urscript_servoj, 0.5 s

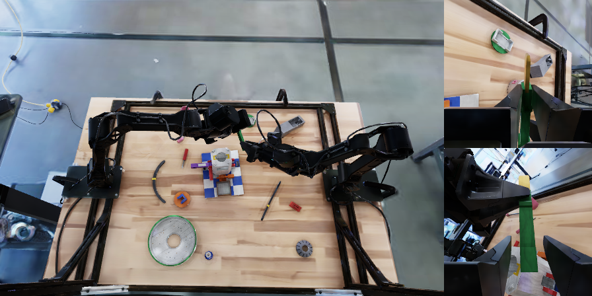R joints -3 86 26 43 32 56, 110 -80 155, 57 78 -26, 43 -55 -71, 33. L joints 13 113 90 -24 -19 -84, 168 -47 174, 45 -56 -69, 7 -75 65, 10. Camera -314 6 1024, 42 0 -91, 1 -100 1
servoj([-0.0446, 1.5051, 0.4552, 0.7583, 0.5535, 0.9821]) # right
rq_move(150) # right
servoj([0.2318, 1.9642, 1.5744, -0.4214, -0.3324, -1.4630]) # left
rq_move(223) # left

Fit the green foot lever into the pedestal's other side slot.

servoj([-0.0657, 1.5483, 0.4815, 0.7816, 0.5331, 0.9729]) # right
rq_move(147) # right
rq_move(255) # left
